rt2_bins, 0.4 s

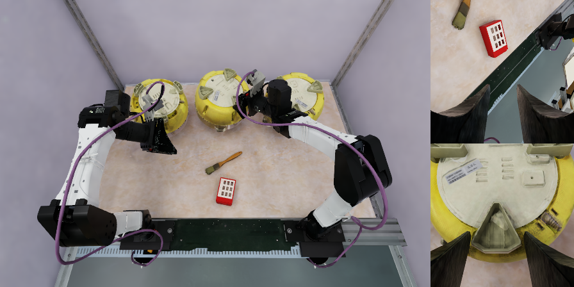R 445 -53 210, 69 66 -28, 69 -73 -2, 60. L 213 184 256, 17 -76 -62, -36 -64 68, 30. Camera -109 19 852, 50 3 -87, 1 -100 -4

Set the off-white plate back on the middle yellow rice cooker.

0 128 128 128 129 126 128 4 128 128 128 128 128 128 169
